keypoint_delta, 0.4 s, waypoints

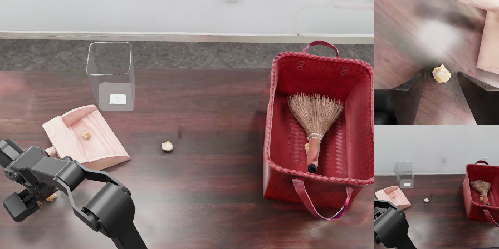R -345 1053 536, -9 96 25, 76 -10 64, 51. Camera 1074, 0 81 58, 100 0 0

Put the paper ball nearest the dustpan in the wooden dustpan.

R500504501538494532461504466
